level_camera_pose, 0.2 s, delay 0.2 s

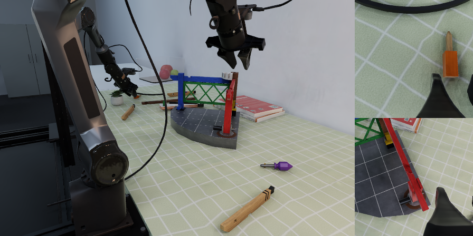R 165 77 631, 41 75 52, 79 0 -62, 29. L -236 309 1214, 33 77 54, 85 1 -53, 29. Camera 337, 0 34 94, 100 0 0
R541519408541575552579500438029 L441577554533577554585501447029

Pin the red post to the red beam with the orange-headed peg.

R541519408541575552579500438030 L444579556535575555584501446030
